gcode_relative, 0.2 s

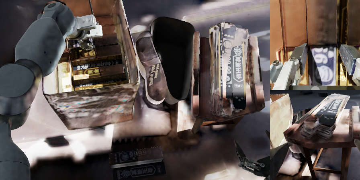R 297 -335 382, 93 24 -26, 25 -97 -2, 101. L 750 152 225, 33 -23 -92, -94 -8 -32, 47. Camera 99 15 1215, 40 -2 -92, -5 -100 0

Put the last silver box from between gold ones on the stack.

T2 G91 G1 X0.4 Y0.2 Z-0.3 A0.0 B0.0 C-0.1 S46.4
